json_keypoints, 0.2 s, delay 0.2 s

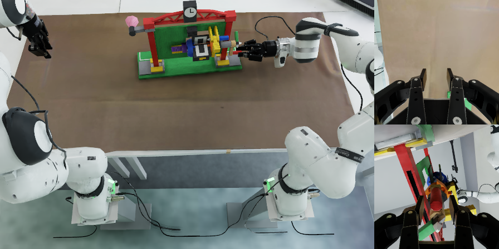R 562 -230 119, -9 100 0, -97 -9 24, 40. L 411 520 319, 0 0 -100, 100 7 0, 39. Camera -249 16 1089, 42 0 -91, -2 -100 -1
{"right": {"points": [573.7, -349.6, 119.0, 591.3, -227.3, 112.3, 533.5, -232.9, 126.7]}, "left": {"points": [411.7, 520.6, 439.4, 440.8, 522.6, 319.3, 381.6, 518.4, 319.5]}}

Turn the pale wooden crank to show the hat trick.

{"right": {"points": [577.4, -394.9, 119.3, 594.9, -272.6, 112.7, 536.4, -278.4, 127.3]}, "left": {"points": [411.5, 520.8, 439.4, 440.7, 522.8, 319.3, 381.3, 518.6, 319.5]}}
